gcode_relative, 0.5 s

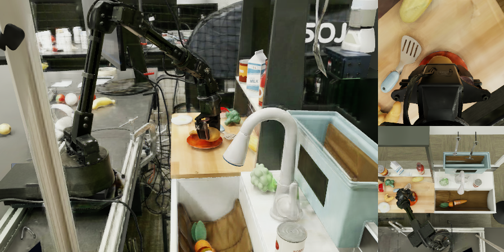R 272 195 183, 12 -7 -99, -60 -80 -1, 42. Camera 196 -604 549, 3 92 -40, 100 -4 -2

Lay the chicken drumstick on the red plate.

G91 G1 X0.2 Y0.1 Z0.1 A0.0 B0.0 C0.0 S34.9
